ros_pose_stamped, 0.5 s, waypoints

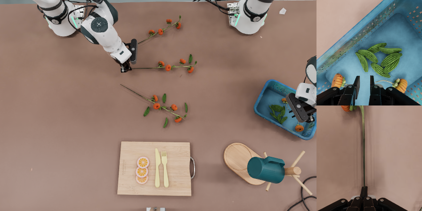R 275 -143 17, 1 20 -98, 100 -2 0, 1. L 550 649 70, 0 1 -100, -95 -30 -1, 22. Camera 862 41 1059, -34 -2 -94, 0 100 -2
right_pose: {position: {x: 0.2747, y: -0.1432, z: 0.0172}, orientation: {x: -0.710, y: -0.698, z: -0.071, w: 0.068}}
right_gripper: {position: 0.0013}
left_pose: {position: {x: 0.5502, y: 0.6490, z: 0.0701}, orientation: {x: -0.807, y: 0.591, z: 0.002, w: 0.006}}
left_gripper: {position: 0.0218}

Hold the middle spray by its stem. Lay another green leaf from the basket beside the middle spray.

right_pose: {position: {x: 0.2749, y: -0.1430, z: 0.0174}, orientation: {x: -0.709, y: -0.698, z: -0.071, w: 0.068}}
right_gripper: {position: 0.0000}
left_pose: {position: {x: 0.5539, y: 0.6511, z: 0.0213}, orientation: {x: -0.813, y: 0.583, z: -0.002, w: 0.000}}
left_gripper: {position: 0.0225}
